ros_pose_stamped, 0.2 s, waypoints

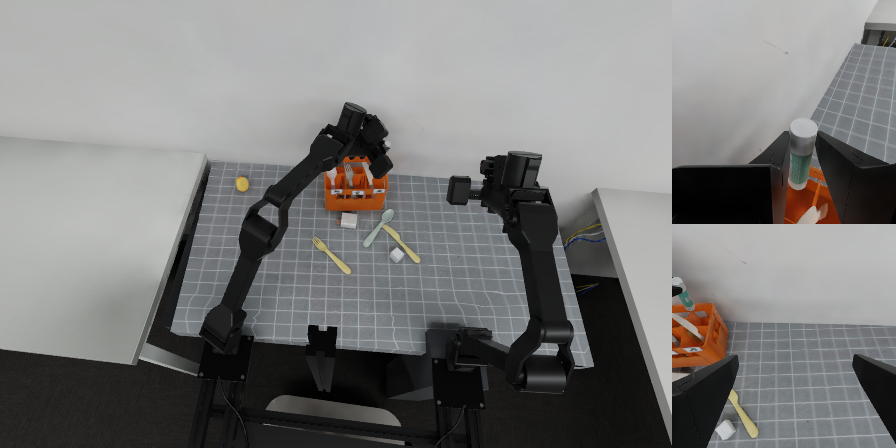R 351 -296 332, 76 0 -65, 2 -100 1, 86. L 534 -80 239, 51 -70 -51, -85 -51 -15, 16. Camera -154 29 1009, 48 1 -88, 7 -100 2
right_pose: {position: {x: 0.3511, y: -0.2960, z: 0.3323}, orientation: {x: 0.908, y: 0.009, z: 0.420, w: 0.002}}
right_gripper: {position: 0.0859}
left_pose: {position: {x: 0.5335, y: -0.0801, z: 0.2390}, orientation: {x: 0.736, y: -0.460, z: 0.462, w: 0.184}}
left_gripper: {position: 0.0161}

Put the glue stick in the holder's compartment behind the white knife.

right_pose: {position: {x: 0.3512, y: -0.2960, z: 0.3325}, orientation: {x: 0.907, y: 0.009, z: 0.420, w: 0.002}}
right_gripper: {position: 0.0860}
left_pose: {position: {x: 0.5450, y: -0.0750, z: 0.2399}, orientation: {x: 0.752, y: -0.411, z: 0.461, w: 0.231}}
left_gripper: {position: 0.0099}
